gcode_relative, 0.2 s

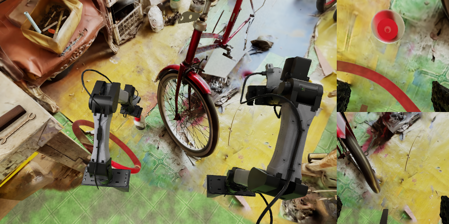R 278 -323 798, 49 0 -87, 3 -100 1, 94. L 411 243 315, 13 -5 -99, -21 -98 2, 79. Camera -126 -2 1424, 45 2 -89, 6 -100 1

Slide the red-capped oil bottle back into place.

M2
